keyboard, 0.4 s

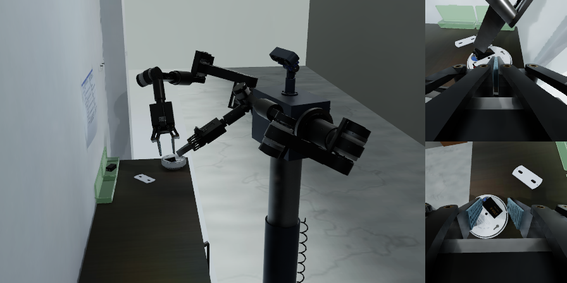R -184 724 1864, 15 80 -58, -99 13 -8, 46. L -132 741 1898, -82 53 -20, -23 0 97, 0. Base. Head 0 40. Camera 793, 0 34 94, 100 0 0

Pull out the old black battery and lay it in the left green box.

R> d3 r1 s2 i1 q11 j3 x4
